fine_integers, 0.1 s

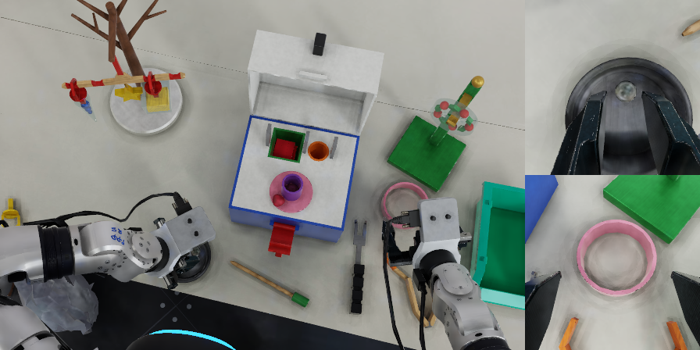R 331 -238 50, 72 22 -66, 29 -96 -1, 79. L 230 89 14, 27 -33 -90, -78 -63 0, 26. Camera 74 -52 946, 30 6 -95, 18 -98 0
33109,-23763,5039,-27210,-3978,-12378,7912,23009,8942,1416,26120,-12408,5823,2568

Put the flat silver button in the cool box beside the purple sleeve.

33099,-23738,5015,-27212,-3962,-12375,7985,22647,9079,1032,26148,-12483,5525,0
